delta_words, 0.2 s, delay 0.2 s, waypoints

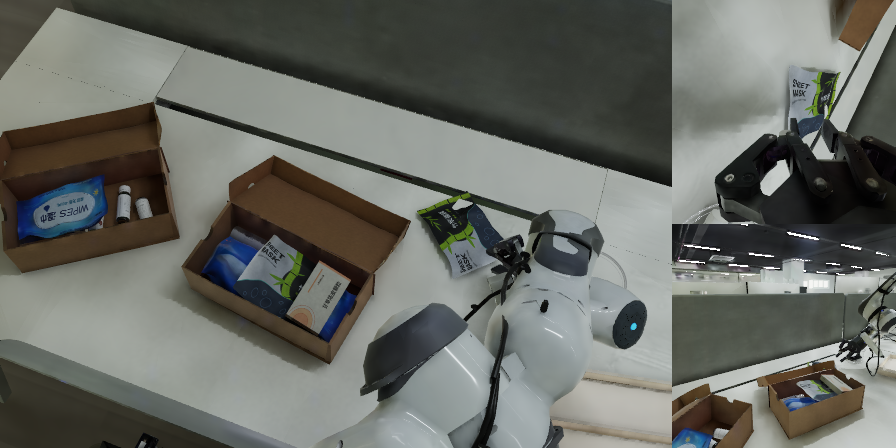R 284 1196 622, -35 68 64, -32 -73 61, 29. Camera 1253, 0 86 50, 100 0 0

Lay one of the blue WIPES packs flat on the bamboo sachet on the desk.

R left 51 up 58 away 12 ccw 10 tipright 1 open 25
